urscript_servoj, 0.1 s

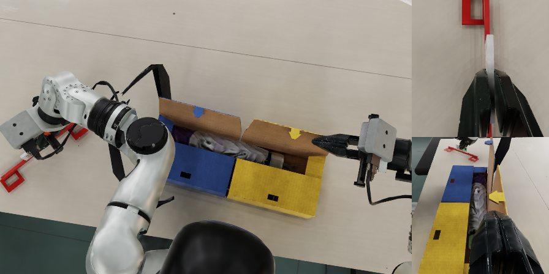R joints -58 -62 31 17 52 10 84, 284 -96 182, -8 93 -35, 100 8 1, 0. L joints -84 15 108 10 25 16 73, 142 389 30, -55 32 -77, 52 86 -2, 5. Camera 77 26 922, 21 7 -98, 33 -95 0
servoj([-1.0154, -1.0825, 0.5331, 0.2908, 0.9116, 0.1764, 1.4742]) # right
rq_move(255) # right
servoj([-1.4606, 0.2658, 1.8783, 0.1795, 0.4344, 0.2736, 1.2737]) # left
rq_move(238) # left

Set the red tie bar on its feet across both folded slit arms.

servoj([-1.4986, 0.2587, 1.8219, 0.0735, 0.4832, 0.4061, 1.2076]) # left
rq_move(255) # left
